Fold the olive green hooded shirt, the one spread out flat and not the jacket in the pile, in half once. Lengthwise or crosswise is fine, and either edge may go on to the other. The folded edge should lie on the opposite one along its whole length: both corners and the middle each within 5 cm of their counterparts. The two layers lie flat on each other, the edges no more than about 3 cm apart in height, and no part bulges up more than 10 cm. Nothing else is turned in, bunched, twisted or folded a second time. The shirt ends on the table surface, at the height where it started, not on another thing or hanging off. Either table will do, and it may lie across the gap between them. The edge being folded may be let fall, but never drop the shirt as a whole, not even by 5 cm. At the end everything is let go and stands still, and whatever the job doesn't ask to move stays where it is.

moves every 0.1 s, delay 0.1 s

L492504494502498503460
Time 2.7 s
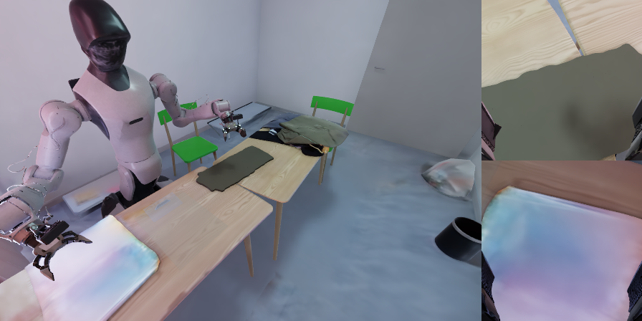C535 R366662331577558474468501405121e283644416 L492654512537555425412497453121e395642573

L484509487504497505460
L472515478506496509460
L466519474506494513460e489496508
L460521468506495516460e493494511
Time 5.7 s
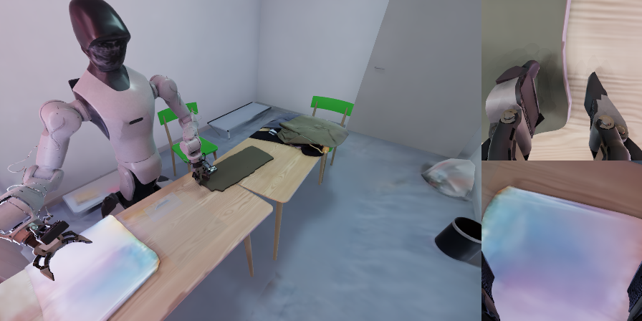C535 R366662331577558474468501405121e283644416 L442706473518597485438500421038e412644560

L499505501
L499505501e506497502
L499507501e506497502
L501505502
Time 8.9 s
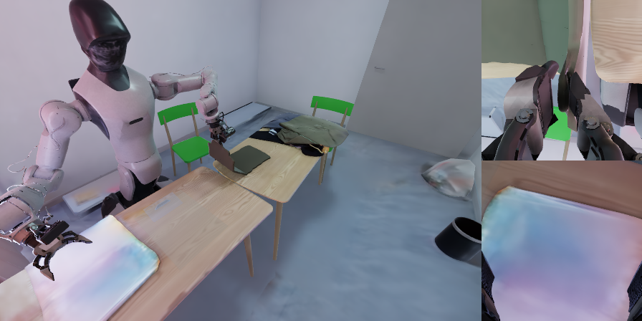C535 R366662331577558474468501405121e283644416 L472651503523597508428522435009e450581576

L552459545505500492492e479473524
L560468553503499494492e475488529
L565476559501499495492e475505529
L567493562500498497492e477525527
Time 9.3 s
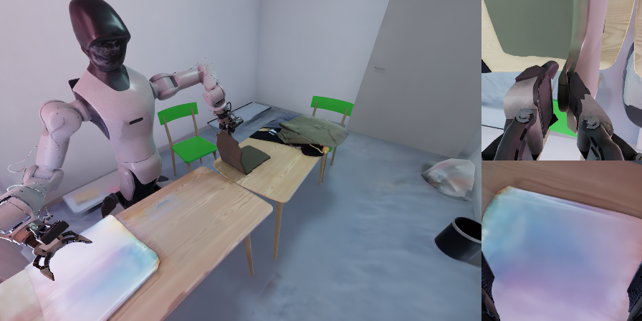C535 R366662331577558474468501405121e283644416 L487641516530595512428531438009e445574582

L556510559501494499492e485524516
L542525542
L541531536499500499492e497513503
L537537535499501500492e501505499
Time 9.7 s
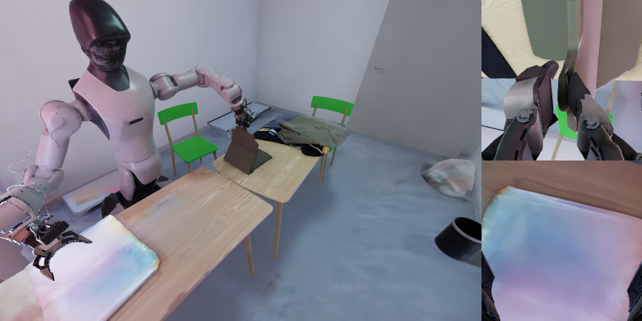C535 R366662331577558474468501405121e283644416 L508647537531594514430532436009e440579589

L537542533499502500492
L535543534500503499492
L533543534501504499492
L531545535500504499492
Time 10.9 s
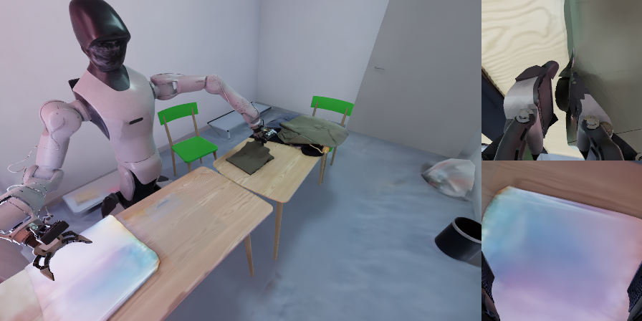C535 R366662331577558474468501405121e283644416 L541695567538592502425532442009e457584563

L498516499
L498508497e499508500
L498504496e498504503
L499502496
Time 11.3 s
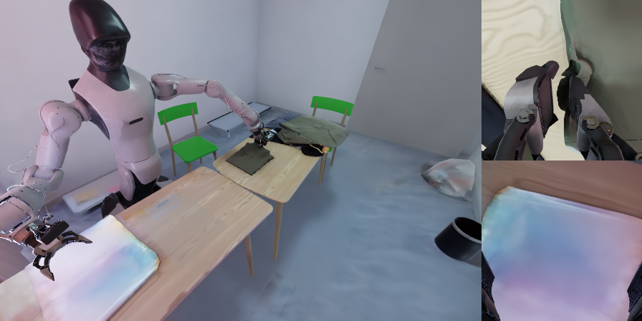C535 R366662331577558474468501405121e283644416 L541700568538592502425533443009e457590561

L499501496
L499501496
L499501496
L499501497
L500501497
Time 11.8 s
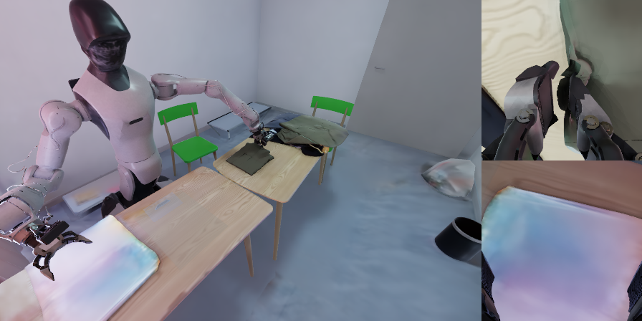C535 R366662331577558474468501405121e283644416 L541700568538592502425532443009e457590561

L500500498
hold
hold
hold
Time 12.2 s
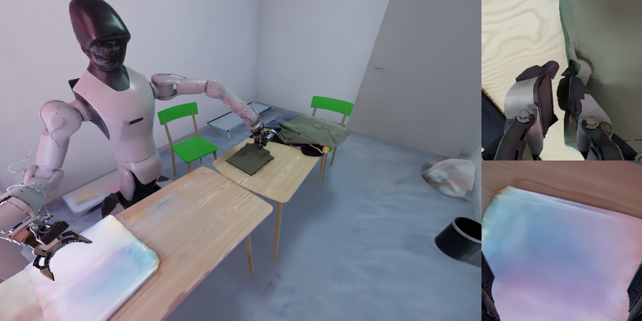C535 R366662331577558474468501405121e283644416 L541700567538592502425532443009e457590561

L500499500499500500535
L500498500499500500535
L499487499500500500527
L498477497500500500508
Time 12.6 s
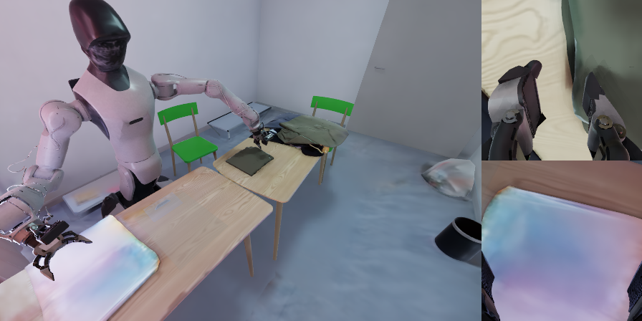C535 R366662331577558474468501405121e283644416 L540699567538593501424532443038e457588563

L494461492
L489451487
L486448479497500499500
L484451474497500498500e465498548
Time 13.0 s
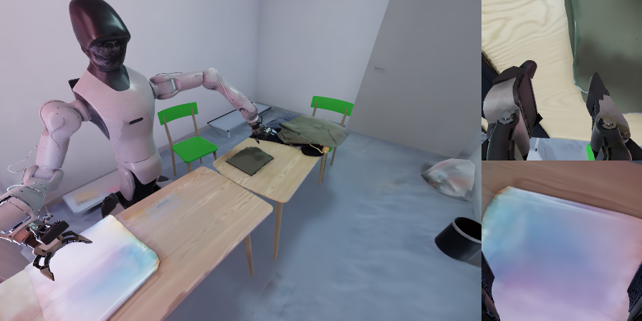C535 R366662331577558474468501405121e283644416 L536684566537593503424532444041e452578574

L486464476497500498500e471508536
L491473480496500498500
L496487491
L500495496
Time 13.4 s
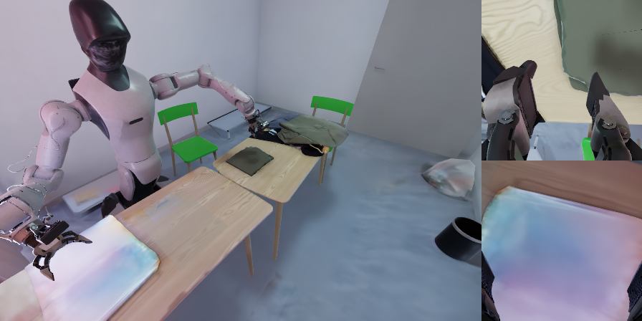C535 R366662331577558474468501405121e283644416 L531672558538592501424532443041e442579587

hold
hold
hold
hold
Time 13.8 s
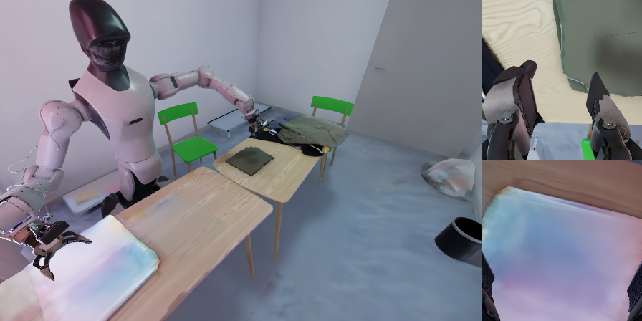C535 R366662331577558474468501405121e283644416 L531671558538592501424532443041e441579587

hold
hold
hold
hold
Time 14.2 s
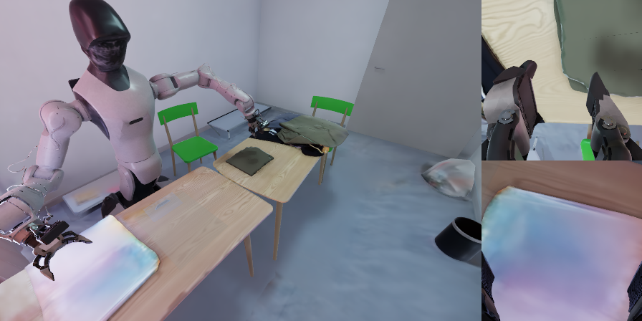C535 R366662331577558474468501405121e283644416 L531671558539592501424532443041e441579587

hold
hold
hold
hold
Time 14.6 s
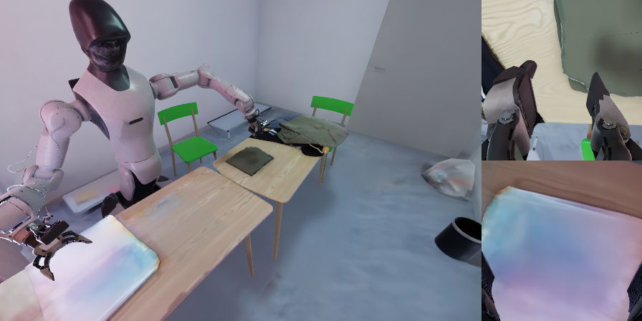C535 R366662331577558474468501405121e283644416 L531671558539592501424532443041e441579587

done
